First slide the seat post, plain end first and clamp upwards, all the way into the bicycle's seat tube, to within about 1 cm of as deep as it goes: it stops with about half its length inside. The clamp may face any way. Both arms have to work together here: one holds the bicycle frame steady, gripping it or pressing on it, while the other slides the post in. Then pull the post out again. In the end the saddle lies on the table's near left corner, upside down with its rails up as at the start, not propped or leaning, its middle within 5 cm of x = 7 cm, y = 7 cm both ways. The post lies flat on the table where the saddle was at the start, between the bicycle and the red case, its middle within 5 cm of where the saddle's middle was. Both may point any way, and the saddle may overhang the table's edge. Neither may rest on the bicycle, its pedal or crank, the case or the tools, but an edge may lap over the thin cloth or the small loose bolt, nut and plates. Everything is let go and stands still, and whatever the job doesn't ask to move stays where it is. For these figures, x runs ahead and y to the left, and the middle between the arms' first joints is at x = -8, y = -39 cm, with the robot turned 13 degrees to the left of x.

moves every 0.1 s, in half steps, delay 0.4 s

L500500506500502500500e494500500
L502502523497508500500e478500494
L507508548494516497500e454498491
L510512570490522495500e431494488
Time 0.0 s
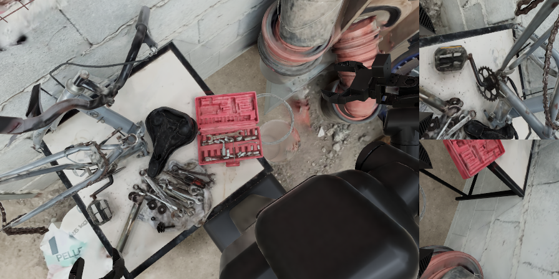C580 R597702334430559540551502586095e636681226 L420703203479559578596499527095e514681134

L518518581486528497500e411488487
L528526583479532498500e400482489
L537536578473534498500e390474493
L543542567469536499500e383462497
L545550545462536500500e380452503
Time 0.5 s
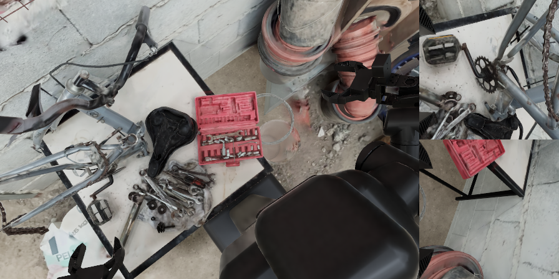C580 R597702334430559540551502586095e636681226 L421705213489564576599498516095e503679132

L542556518456534503500e384444510
L531558493453530508500e392436513
L521558470453526511500e402430518
L509550451451522512500e413428521
L495542439456518514500e426432523
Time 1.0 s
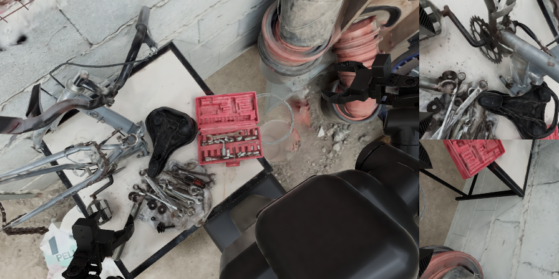C580 R597702334430559540551502586095e636681226 L429714228508580559599498489095e477672130

L487530436461514514500e441436522
L482520437466510513500e454446521
L482512451474508510500e467458517
L490506471484504507500e480476511
L496502487494500503500e493490504
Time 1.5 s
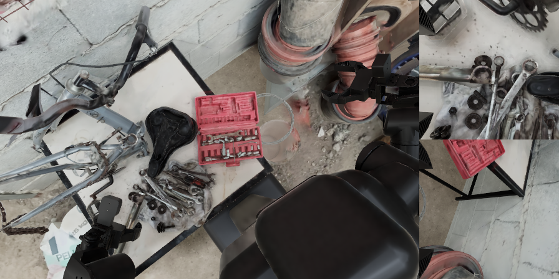C580 R597702334430559540551502586095e636681226 L432727218506598516595499468095e453653135

hold
hold
hold
hold
L500512500500502500460
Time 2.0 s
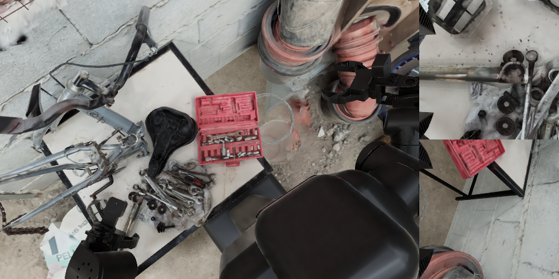C580 R597702334430559540551502586095e636681226 L429729209500600500593500465095e446645138

L501524499500500500460
L502532496500498500460
L500526497500500500470
L500524497499500499487
L499526499500500500495
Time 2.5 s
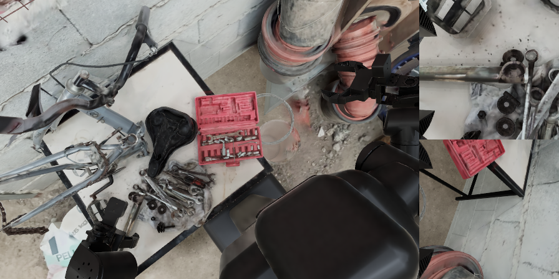C580 R597702334430559540551502586095e636681226 L429730210500600501593500464092e446645138

L500530500
L501524499
L500524500
L499526501
L500518500500498500460
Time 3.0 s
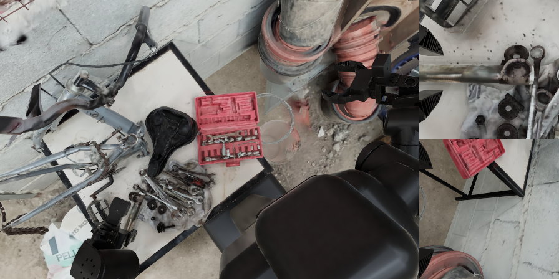C580 R597702334430559540551502586095e636681226 L429737209500600501593500464048e448649138

L500506500500498500460
L499500499500500500462
L500502500500500500474
L500502500500500500474
L500502500500500500474
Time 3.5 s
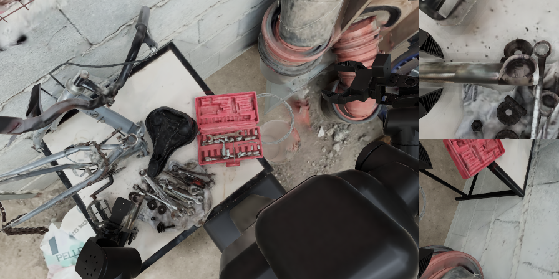C580 R597702334430559540551502586095e636681226 L429742209500600501593500464033e449651139

L497482491
L496462484
L507432504504500502490
L522416523508500500490
L531408539511502500490
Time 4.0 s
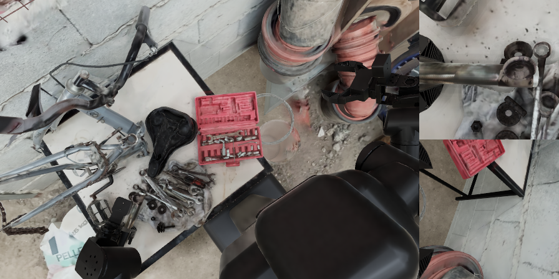C580 R597702334430559540551502586095e636681226 L429742209500600501593500464028e448651139

L532406544513502502490
L534408545513502502490
L531410545514502503490
L523428536511502503490
L516446529508502503490
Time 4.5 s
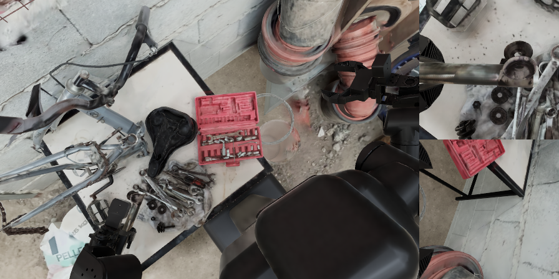C580 R597702334430559540551502586095e636681226 L434725211501600505594501465028e448646136

L507472516
L500488508
L499496501
L497494503
L497494503
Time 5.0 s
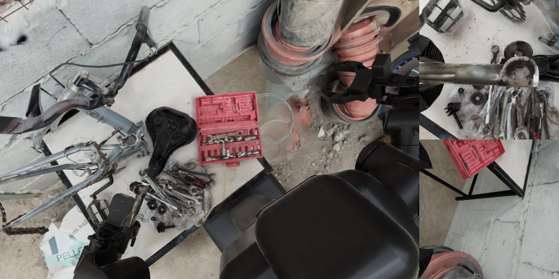C580 R597702334430559540551502586095e636681226 L441709219501599514593504464028e445644138

L497496503e503508500
Le504512499
Le504514499
Le504514499
L501504504503502500490e501502499
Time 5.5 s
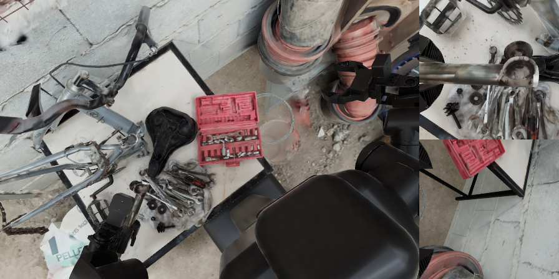C580 R597702334430559540551502586095e636681226 L441708220501599514593505464028e445642138

L505514520507506502490e507514496
L516530540515510502490e514530495
L530540562525516504490e524544491
L545544581532518503490e534554487
L566542597541518500490e543562487
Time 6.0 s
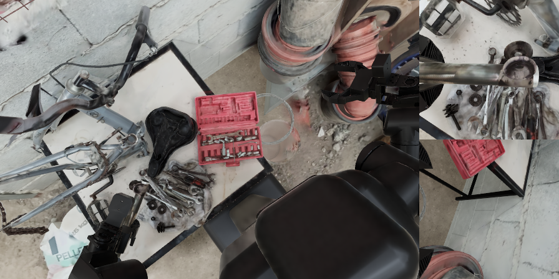C580 R597702334430559540551502586095e636681226 L441708221500599516593506463028e446643138

L582526615551518499490e551568488
L597506622557514496490e558568489
L613482624561510492490e564568495
L617452620564504490490e567564498
L612426609566500488490e566558501
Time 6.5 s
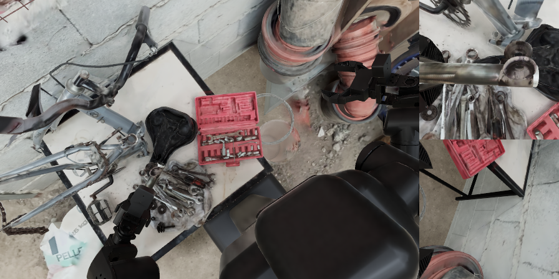C580 R597702334430559540551502586095e636681226 L448716238499592540587521455028e452653136

L603410590563496485490e565550502
L587406570556494484490e559544505
L569412551547494483490e549534506
L550426533536494486490e538524506
L530454518520496489490e523514504
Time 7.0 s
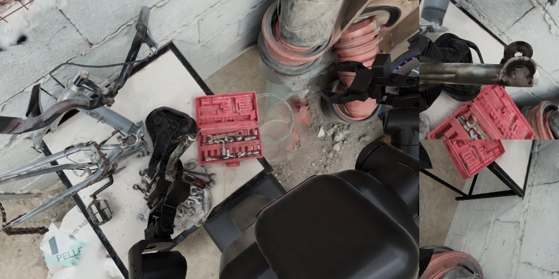C580 R597702334430559540551502586095e636681226 L475705272505552585585542470028e469671135

L514478506509498495490e510506502
L506488503
L504490502
L504492502
L503490500
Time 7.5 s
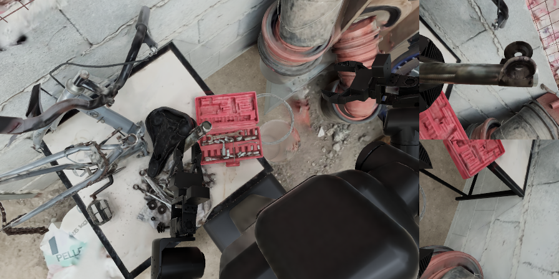C580 R597702334430559540551502586095e636681226 L487690281504524597590540486028e478678136

L503492500
L501494501
L500496503
hold
hold
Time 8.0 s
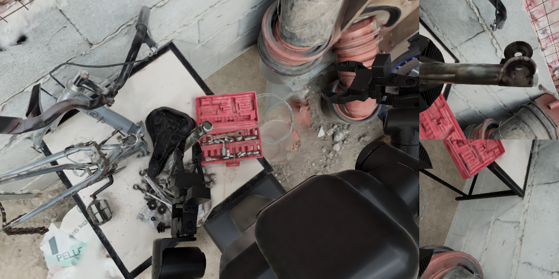C580 R597702334430559540551502586095e636681226 L488689281504522597591540487028e479678136

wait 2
R493500501e500500500
R474504505503496503500e498502504
R445506505507492504500e498504507
R416508507508488506500e495506510
R388506503510486510500e495508513
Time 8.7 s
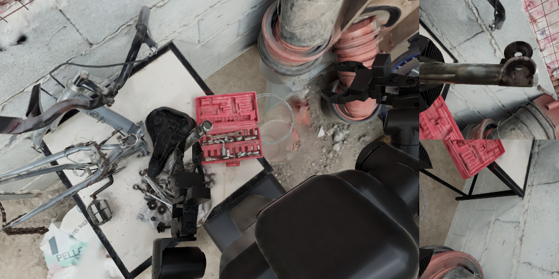C580 R597702334430559540551502586095e636681226 L488688282504522598591540488028e479678136

R366502497512484516500e494510514
R348498483512482519500e491510514
R334492471512482522500e491512517
R326480457510482526500e491510517
R322470438509484530500e491510514
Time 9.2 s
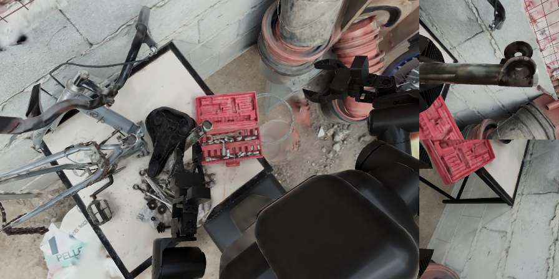C580 R578703336424552539545498589095e635682228 L488688282504522598591540488028e479678136

R329460425506486533500e490510512
R338452408502486534500e491508511
R352446400499488534500e491508511
R369442392493490534500e493506510
R391442391487494534500e494506505
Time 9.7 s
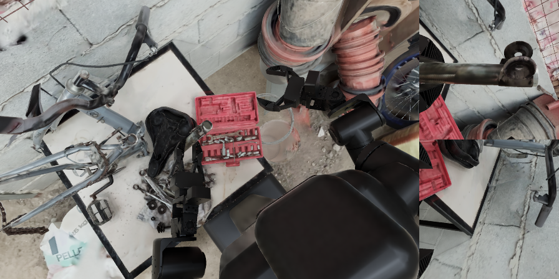C580 R537699327411529534534497594095e633685232 L488688282504522598591540488028e479678136

R409442393485496531500e496504504
R427448398483496526500e496504504
R444454407482496522500e498502504
R459462421484496518500e500502503
R471468437485498514500e499502501
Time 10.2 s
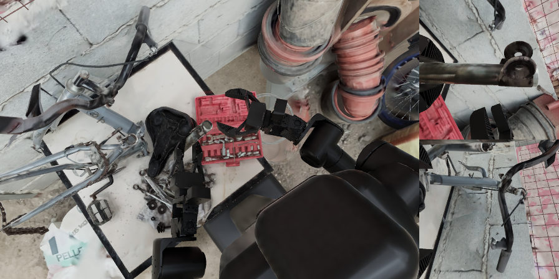C580 R504685304404503528529510595095e631686234 L488688282504522598591540488028e479678136

R482478454488498511500e499500501
R490486471494498505500e501500501
R495498488e501500501
R499498496
hold
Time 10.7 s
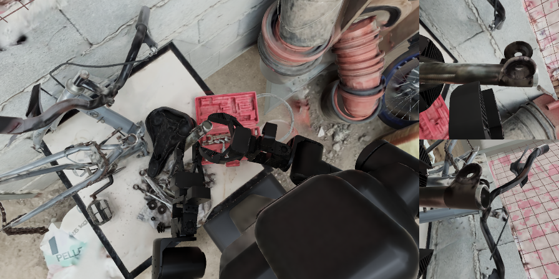C580 R493675285404491528524528593095e631687234 L488688282504522598591540488028e479678136

hold
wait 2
R499500499500500500460
R499500499500500500460
R500500500500500500460
R500500500500500500460
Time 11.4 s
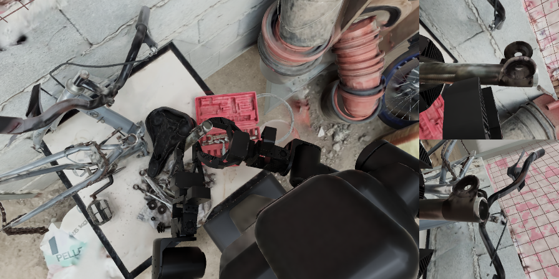C580 R492674283404490527523530593095e631687234 L488688282504522598591540488028e479678136

R500500500500500500460
R500500500500500500460
R500500500500500500463
R500498497499498501473
R499498499499498501473
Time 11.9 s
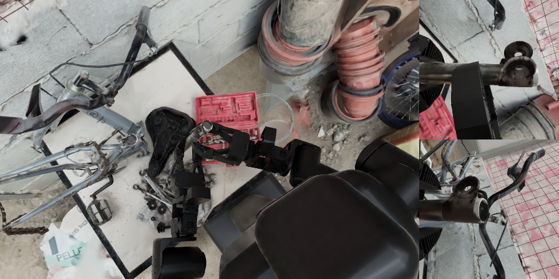C580 R492674282404490527523530593050e631687234 L488688282504522598591540488028e479678136

R499500499500500500473
hold
hold
hold
hold
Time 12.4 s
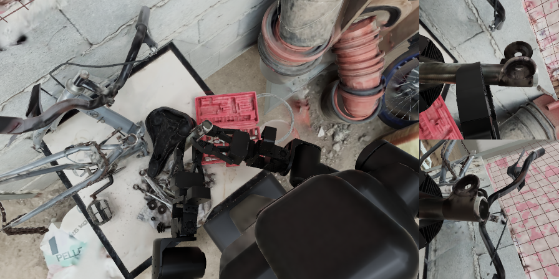C580 R492674283404490528524530592027e631687234 L488688282504522598591540488028e479678136

L501500499500500500540
L501500499500500500540
L500502494500500500540
R503496503 L499504490499500499530
R503496503 L496504487497500500516
R500496503 L498502489499500501508
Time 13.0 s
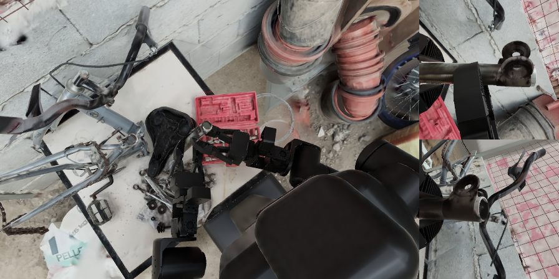C580 R492675282404491527524530593027e631687234 L488687282504521598591540488039e479678136

R500496503 L499504490
L499504493
L496502493
L497502491
L499502490
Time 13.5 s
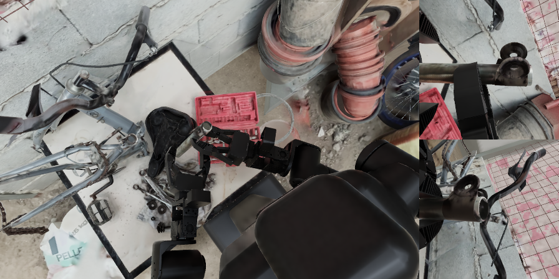C580 R492675282404491528524530592027e631687234 L488687280504521598591540487078e479676134

L499502490
L496502490
L496504490
L499504490
L499502493
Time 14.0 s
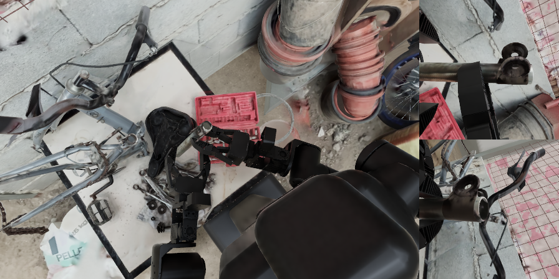C580 R492674282404490528524530592027e630687234 L488686278504521598591540487078e479675132

L499502496
L497504497
L499504499
L499504499
L499504499
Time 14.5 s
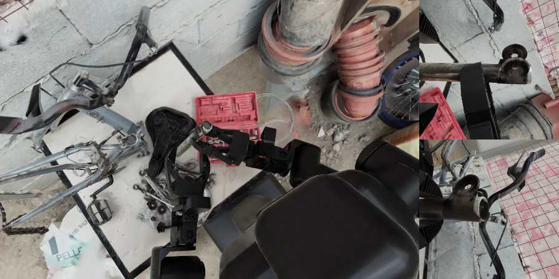C580 R492674282404490528524530592027e630687234 L488686276504521598591540487078e479673131

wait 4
R494478505
R490458510
R482420516
R477404519e457530562
R485428514e479520569 Le501500499
R484428509504498504490
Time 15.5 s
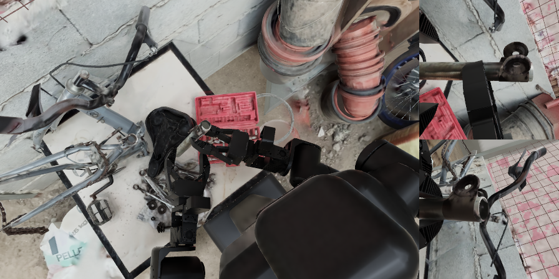C580 R491672283404492528524530592027e629688236 L488686276504522598591540487078e479673130

R474418513
R474390522502498511490e420524569
R477398522505498517490e436514578
R478428518506496521490
R477442513505494528490
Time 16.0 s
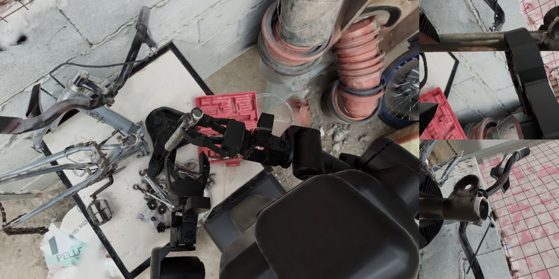C580 R486655287404492527524531592027e621693247 L488687276504522598591540487078e479673130

R480466508502496523490e493498531
R484478504501496516490e499494540
R490492498501496507490
R496500498
R497504497
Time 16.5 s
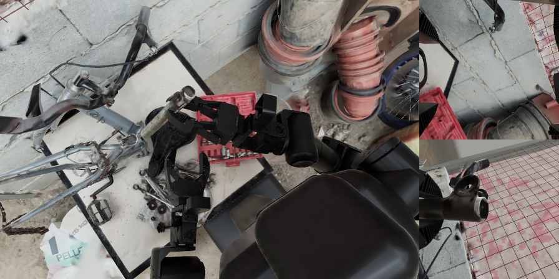C580 R481634291407473524515531594027e608696258 L488687276504522598591540487078e479673130

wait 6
L486504502501498501500e500500500
L450516508507490507500e503504503
L402528512511480515500e504510507
L364538509513472520500e505514512
L340538499518468525500e505516514
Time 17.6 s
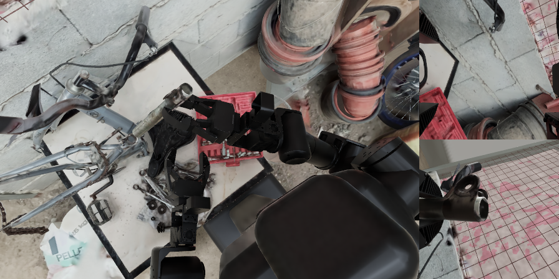C580 R479632291408468522512532594027e607696262 L487687276504521598591540488078e479673131

L336540483518468525500e505516514
L344538468516470523500e504516516
L367532460513474520500e505514514
L398526461511480515500e502512511
L439514475507488510500e501508507
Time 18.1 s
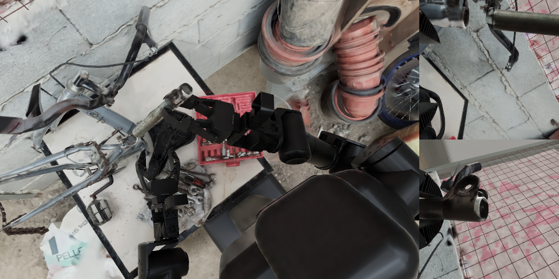C580 R479632291408468522512532594027e607696262 L458694277481508598583554512078e480675132

L475504491504494504500e500504506
L494496500
L501496501
hold
hold
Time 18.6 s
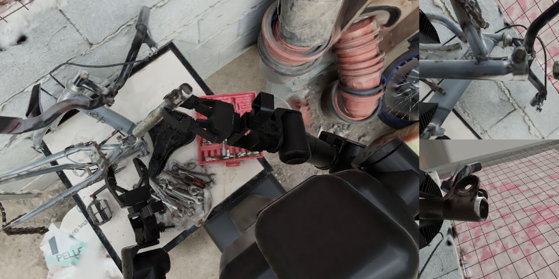C580 R479632291408468522512532594027e607696262 L433700269464495593571563531078e481678135

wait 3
R499504499 L498498507500500500489
R497508497 L495498513500500500489
R496510496 L494498514499500499491
R499510496e513494523 L495500513
R499506496e514492530 L498498510
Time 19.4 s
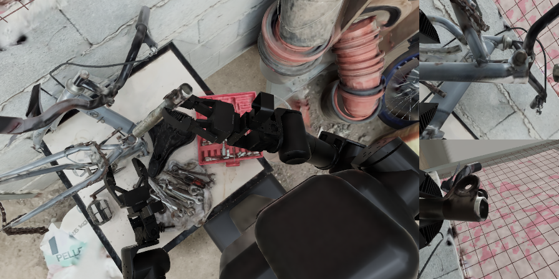C580 R479632291408468522512532594027e608696263 L433700269463494593571562532077e481678135

R494506497 L497498508500500500489
R494506497 L497500506500500500489
R494508500 L497500506500500500491
R494506500 L498502504
R494506500e502496517 L498500504
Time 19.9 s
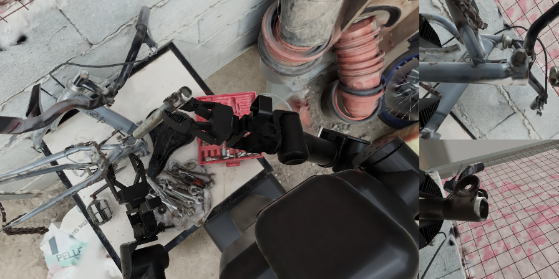C580 R479634290408468522512532594027e610695265 L432699272464494593572562532067e480680137

R496504498e502494520 L498502504
R494506497 L497500506
R494506497 L497500506
R494504500 L496502504
R494502500 L498502504
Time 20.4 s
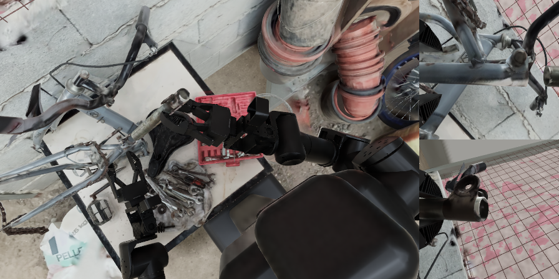C580 R478636290408468523512532594027e610695266 L431699273464494593572562532057e480680138

R496502498 L498502504
R497504500e502496514 L498502504
Re502496517 L498502504499500501493
L498502504499500501493
L499502501500500500460
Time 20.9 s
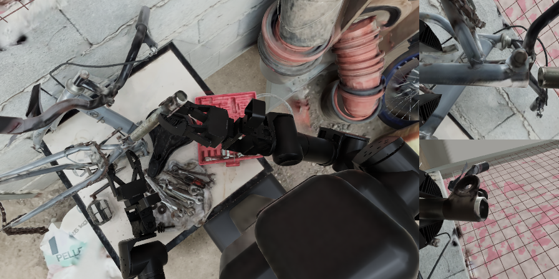C580 R476638289408468522512532594027e609694267 L431698274464494593572562532057e479681139

L499502501499500499460
L500502500499500499460
L497500500500500500465
L497500500500500500465
L499500499500500500465
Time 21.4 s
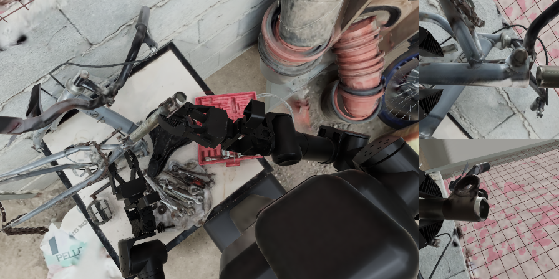C580 R476638289408468522512532594027e610694269 L430698275464494593571562532040e479681140

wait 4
R497502500
R494504500
R493504498
R494504497
R496504496
R497504497
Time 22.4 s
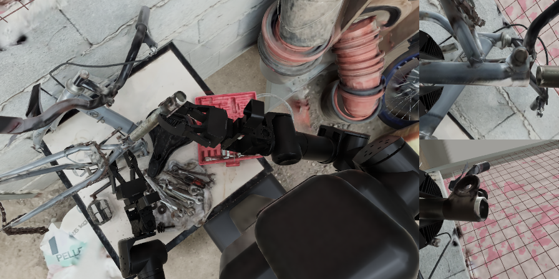C580 R476638289408468523512532594027e610694269 L430699275464495593572562531036e479681140

R497504497
R494506497e500498511
R494506497e500498511
R494506497
R496506498
